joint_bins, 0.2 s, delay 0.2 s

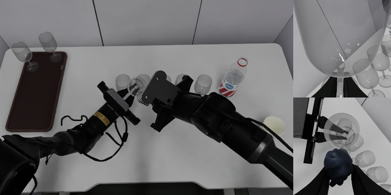R joints 46 85 -75 -9 45 -9, 295 -25 298, 54 41 -74, 78 -56 26, 26. L joints -32 104 -38 9 -58 22, 382 42 198, 78 -62 -9, -59 -68 -44, 7. Camera -4 1 866, 47 0 -88, 0 -100 0

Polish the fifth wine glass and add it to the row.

125 133 137 128 114 127 0 128 129 128 128 127 128 0
